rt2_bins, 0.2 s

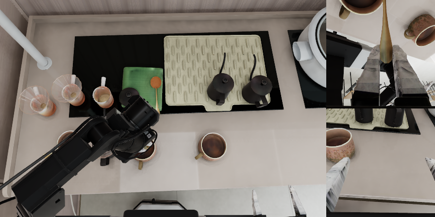R 130 -322 136, 98 7 -17, 7 -100 4, 101. L 255 38 177, 3 -32 -95, 62 -74 26, 16. Camera 154 -1 853, 30 -1 -95, 0 -100 1

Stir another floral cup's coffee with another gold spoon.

0 128 128 128 128 128 128 0 120 126 131 123 141 135 255
